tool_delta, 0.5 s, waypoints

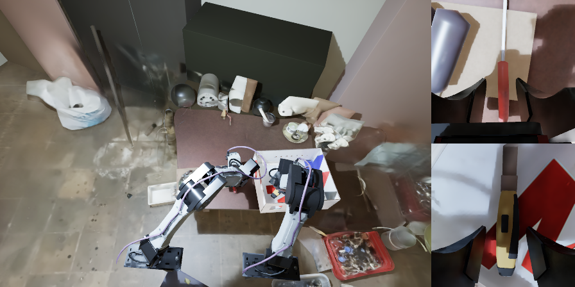R 354 1072 441, 40 82 40, 71 0 -70, 58. L 108 1072 472, -13 82 56, 98 1 21, 43. Camera 1093, 2 84 54, 100 -3 0

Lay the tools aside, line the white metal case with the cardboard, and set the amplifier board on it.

R502501491500500500460 L500500501500500500457
